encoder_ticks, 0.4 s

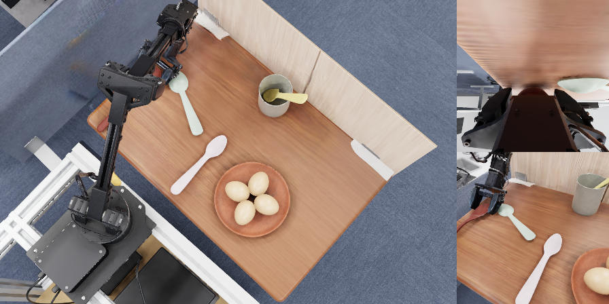R joints 22 52 -22 16 108 17, 283 156 17, -81 -5 -59, 5 -100 0, 50. Camera 51 -298 1210, 17 18 -97, 67 -74 -2
2293,2643,1803,2225,3278,2237,50

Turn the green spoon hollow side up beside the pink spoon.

2288,2622,1808,2231,3289,2255,50
